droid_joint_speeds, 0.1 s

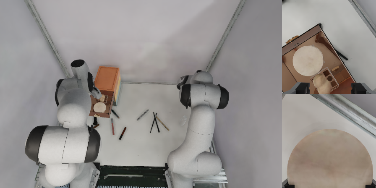R joints -2 36 -13 -113 16 148 75, 588 -463 67, 1 2 -100, -83 -56 -2, 69. L joints 50 -25 -51 -143 -24 126 -81, 437 281 299, 3 0 -100, 62 78 2, 51. Camera -165 -30 1181, 56 -2 -83, 0 -100 2

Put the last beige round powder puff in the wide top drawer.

[0.32, -0.36, 0.00, -0.41, -0.15, 0.09, 0.15, 0.14, -0.32, -0.36, 0.63, -0.22, 0.11, -0.27, 1.55, 0.34]
